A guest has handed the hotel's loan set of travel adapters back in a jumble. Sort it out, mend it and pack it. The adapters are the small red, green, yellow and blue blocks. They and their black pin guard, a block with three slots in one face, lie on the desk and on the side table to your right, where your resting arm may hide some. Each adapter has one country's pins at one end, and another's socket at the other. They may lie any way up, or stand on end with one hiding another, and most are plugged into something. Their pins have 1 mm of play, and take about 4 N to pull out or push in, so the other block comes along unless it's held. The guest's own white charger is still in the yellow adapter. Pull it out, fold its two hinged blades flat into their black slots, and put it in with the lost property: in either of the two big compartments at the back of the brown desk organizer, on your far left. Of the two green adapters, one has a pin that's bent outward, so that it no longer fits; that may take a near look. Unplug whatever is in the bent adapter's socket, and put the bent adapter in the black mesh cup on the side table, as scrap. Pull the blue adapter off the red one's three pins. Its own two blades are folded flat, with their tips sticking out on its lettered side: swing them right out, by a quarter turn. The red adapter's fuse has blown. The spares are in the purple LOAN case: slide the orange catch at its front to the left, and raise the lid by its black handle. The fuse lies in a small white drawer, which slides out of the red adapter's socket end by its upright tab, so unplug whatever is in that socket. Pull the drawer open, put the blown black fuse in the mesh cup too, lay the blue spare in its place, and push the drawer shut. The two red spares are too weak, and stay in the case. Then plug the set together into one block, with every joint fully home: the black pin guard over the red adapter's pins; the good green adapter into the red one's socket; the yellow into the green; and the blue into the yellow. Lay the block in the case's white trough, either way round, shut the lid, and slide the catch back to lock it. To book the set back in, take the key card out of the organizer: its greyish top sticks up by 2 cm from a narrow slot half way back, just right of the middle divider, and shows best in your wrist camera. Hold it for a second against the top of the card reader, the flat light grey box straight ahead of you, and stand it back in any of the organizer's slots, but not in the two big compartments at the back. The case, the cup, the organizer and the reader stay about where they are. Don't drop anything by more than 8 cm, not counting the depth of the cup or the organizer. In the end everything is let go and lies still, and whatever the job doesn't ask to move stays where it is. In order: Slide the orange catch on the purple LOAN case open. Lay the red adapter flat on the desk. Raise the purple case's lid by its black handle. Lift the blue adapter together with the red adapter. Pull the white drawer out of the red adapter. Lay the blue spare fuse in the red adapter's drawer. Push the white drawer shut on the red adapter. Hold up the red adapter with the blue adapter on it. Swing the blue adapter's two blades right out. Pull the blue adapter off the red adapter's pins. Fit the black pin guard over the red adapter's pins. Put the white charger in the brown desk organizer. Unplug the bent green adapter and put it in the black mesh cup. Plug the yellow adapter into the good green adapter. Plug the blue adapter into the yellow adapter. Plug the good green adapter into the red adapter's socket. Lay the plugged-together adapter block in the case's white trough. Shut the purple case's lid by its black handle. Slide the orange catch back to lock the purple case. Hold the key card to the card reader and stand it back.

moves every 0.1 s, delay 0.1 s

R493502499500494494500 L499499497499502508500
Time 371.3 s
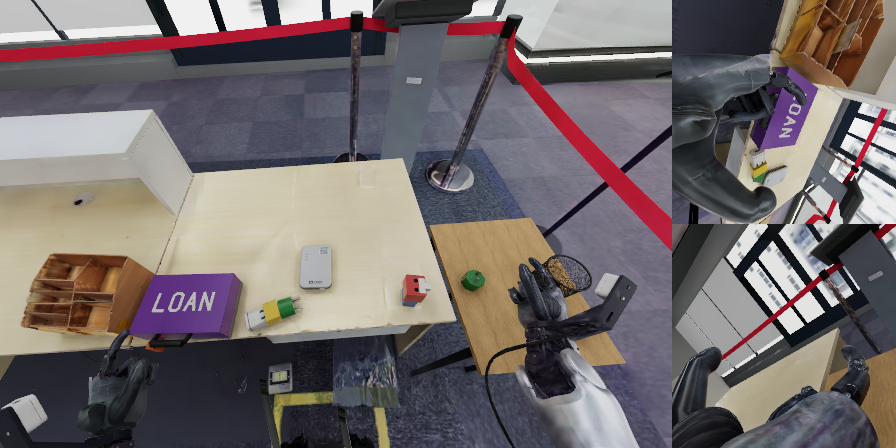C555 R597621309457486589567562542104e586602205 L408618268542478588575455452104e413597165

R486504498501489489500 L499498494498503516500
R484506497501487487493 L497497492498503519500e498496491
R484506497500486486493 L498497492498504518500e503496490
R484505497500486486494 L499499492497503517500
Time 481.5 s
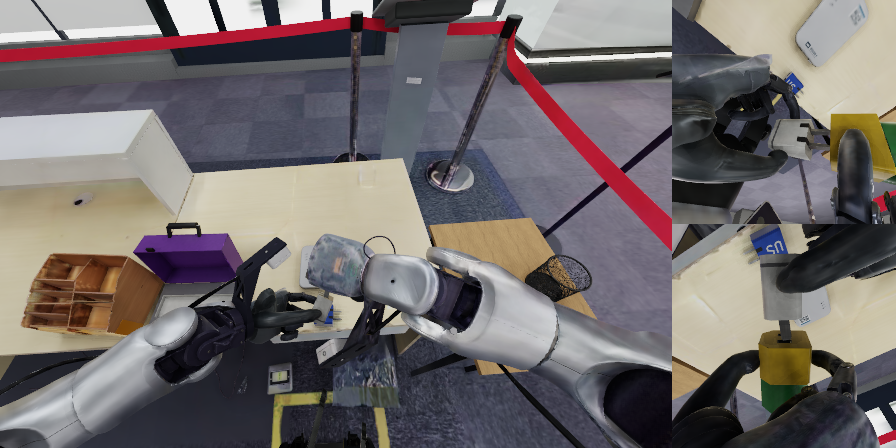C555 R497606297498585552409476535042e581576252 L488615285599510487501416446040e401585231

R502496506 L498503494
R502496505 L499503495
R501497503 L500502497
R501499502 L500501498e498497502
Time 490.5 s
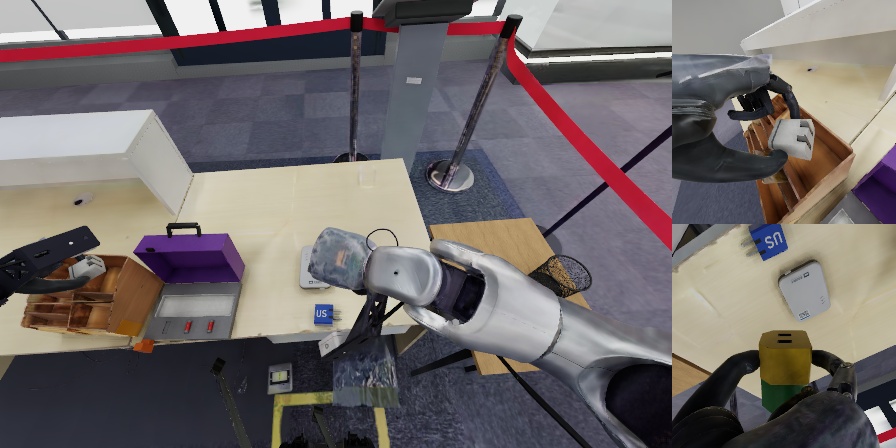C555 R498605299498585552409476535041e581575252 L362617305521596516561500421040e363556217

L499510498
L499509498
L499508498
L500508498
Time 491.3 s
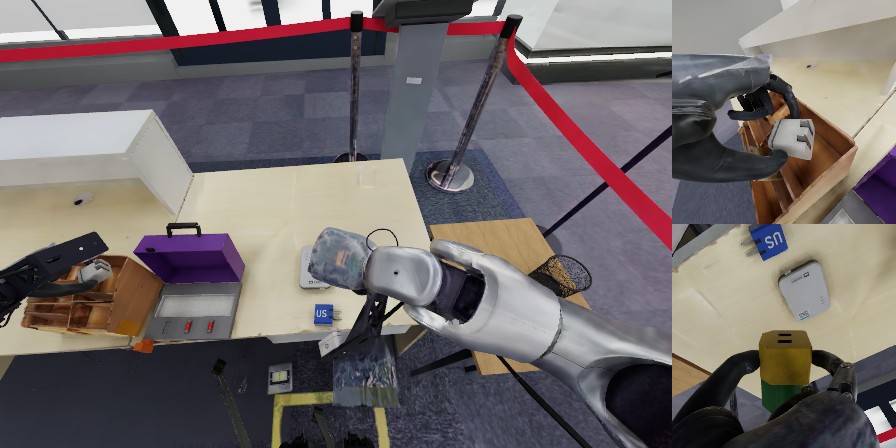C555 R498605299498585552409476535041e581575252 L362621305521597516561500421042e364558218

L500502498499500500513
L499502498
L499502498
L499502498
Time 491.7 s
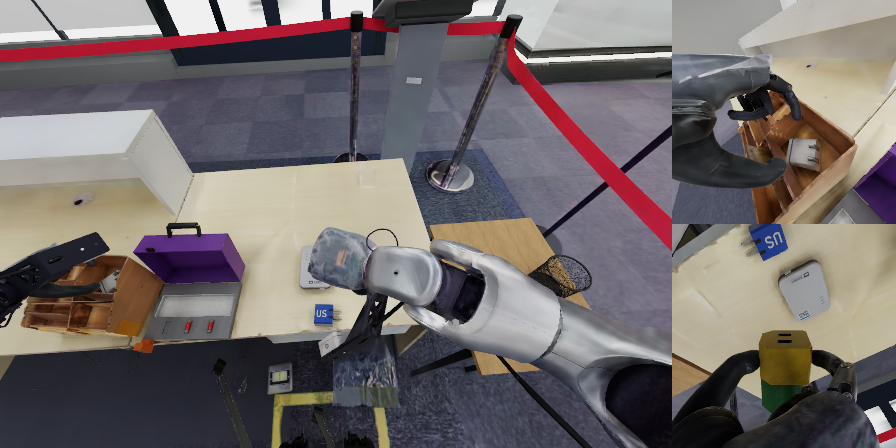C555 R498605299498585552409476535041e581575252 L362621305521597516561500421054e364558218

L499502499
hold
hold
hold
hold
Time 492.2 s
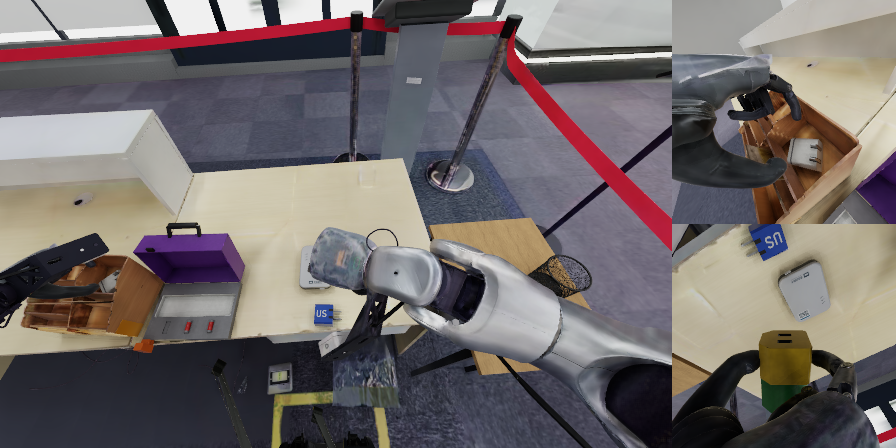C555 R498605299498585552409476535041e581576252 L362622305521597515561500421054e364558217

R500500498495500506490 L501489500
R500499497489500512490 L500477500
R501502496487501513490 L498469501
R501502496487502513490 L497469501
R500503495486503513490 L497480501
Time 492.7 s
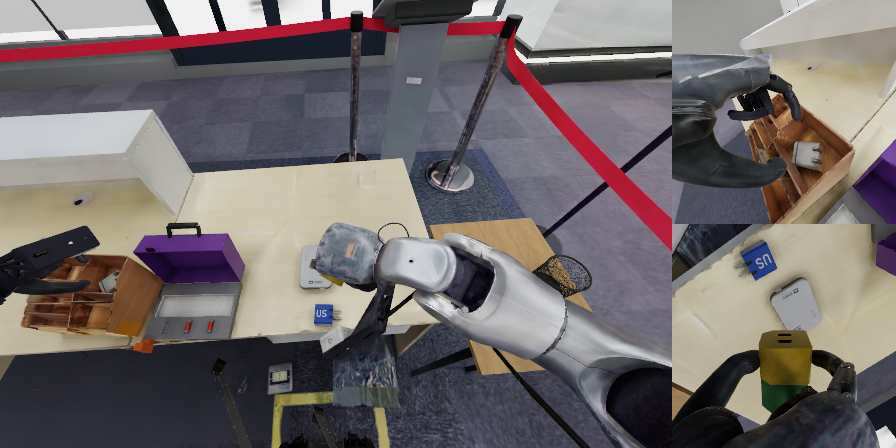C555 R497604297482591538415466541041e582578249 L363613304521597514561499421054e362555216

R500502495486503513490 L497491502
R500502494486503512490 L499498501
R500502495486504512490e503505494
R499502495486505512490e503505495
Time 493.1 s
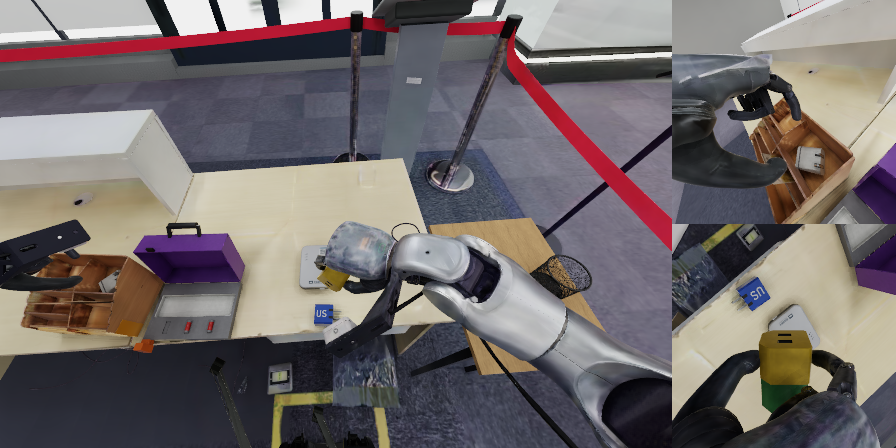C555 R497604296468592522423461551041e583581246 L362611305521597515561499421054e361553215

R501503496486505510490
R500502495485505510490
R499502495485506510490
R499502495485506510490
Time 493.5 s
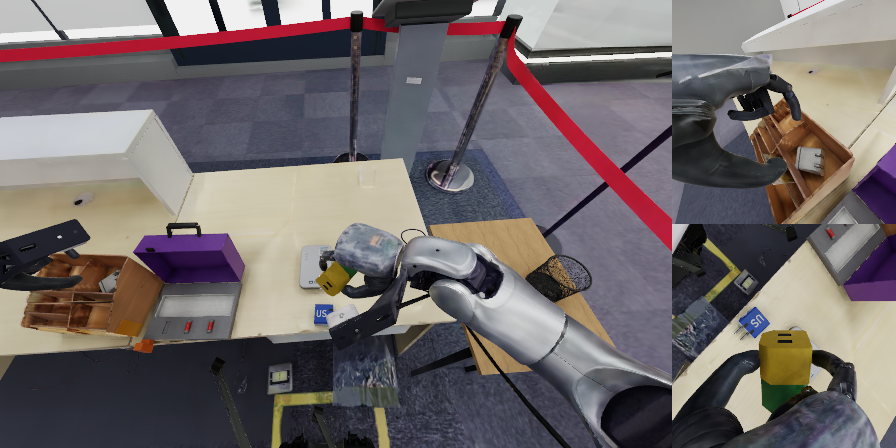C555 R498604295453588505436462567041e583584243 L362611305521597515561499421054e361553215

R499502494485506510490
R499501494485506509490
R498501494484506509490
R498500495484507509490
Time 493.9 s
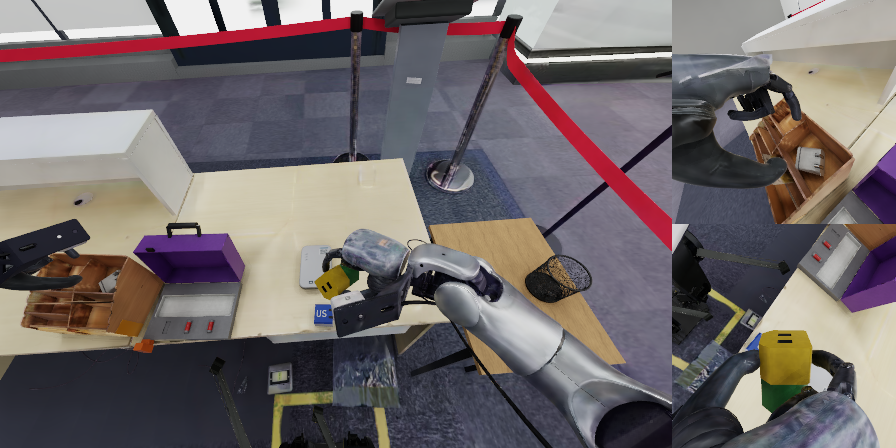C555 R498604293442581491447471580041e582588239 L362611305521597515561499421054e361553215

R498501494484507508490
R498501494484506507490
R498501494484506507490
R498500494484507507490
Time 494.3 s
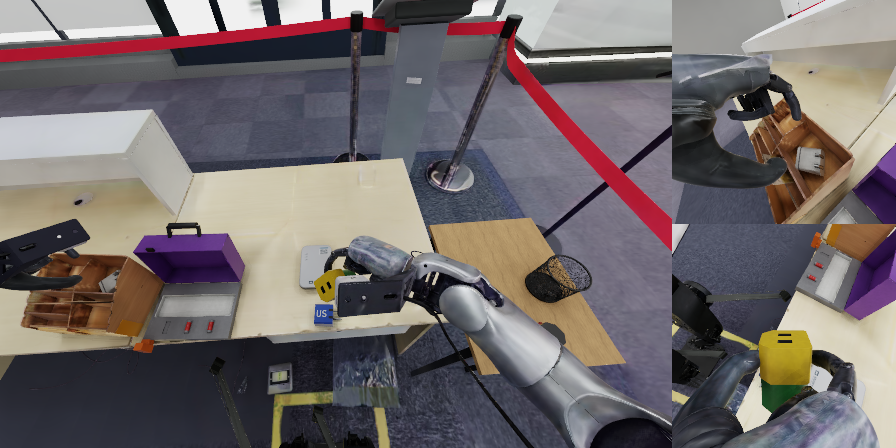C555 R498604292432571480459486590041e580592235 L362611305521597515561499421054e361553215

R497500494484507507490
R497500494484506506490
R497500494483506505490
R498499494483507505490
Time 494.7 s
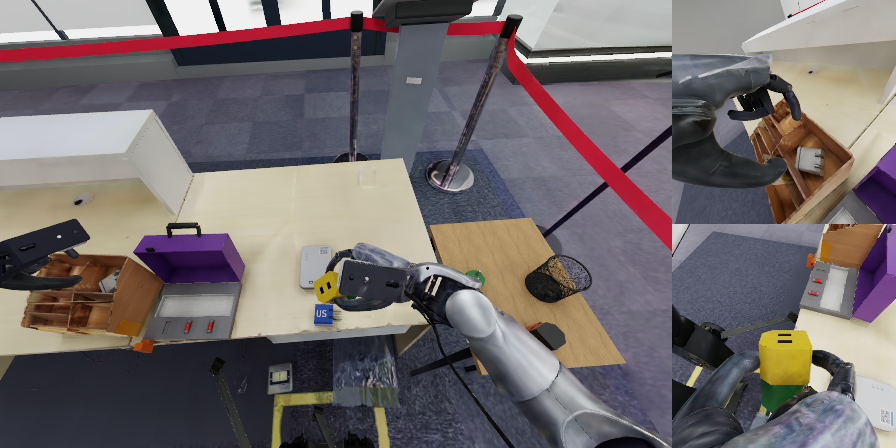C555 R497604291425560472470506595041e578595230 L362611305521597515561499421054e361553215

R498499494483506505490
R498500494483506505490
R497499495483506505490
R497499494483506504490
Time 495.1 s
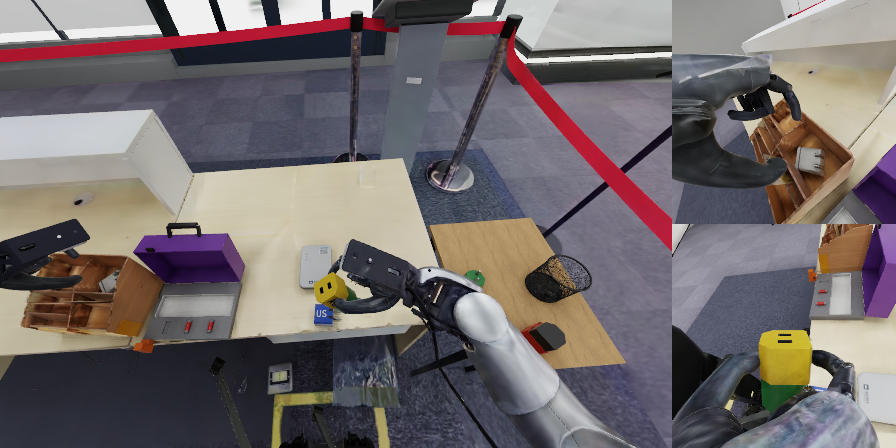C555 R497604289419549467477526594041e575597227 L362611305521597515561499421054e361553215

R498499495483506504490e497503494
R498499495483505504490e499502496
R498500494483505502490
R498499495483505502490
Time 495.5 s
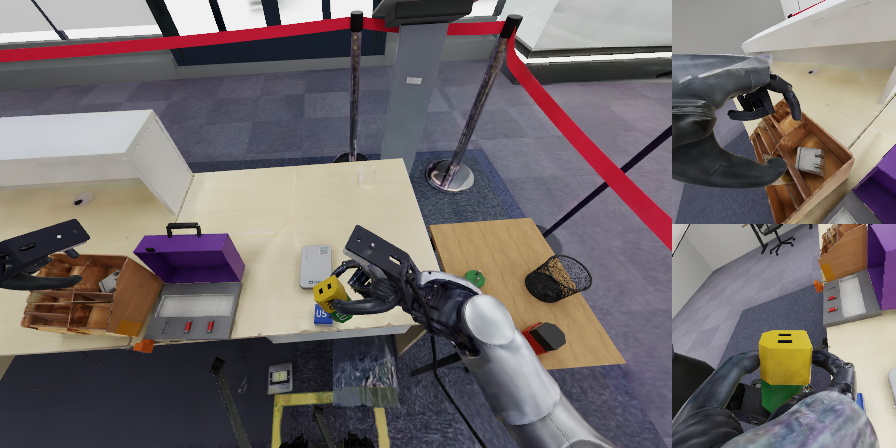C555 R497604288414535464485551585041e575598226 L362611305521597515561499421054e361553215

R497498495483504503490
R499500496483504501490
R504502498484504499490
R502500497484503500490
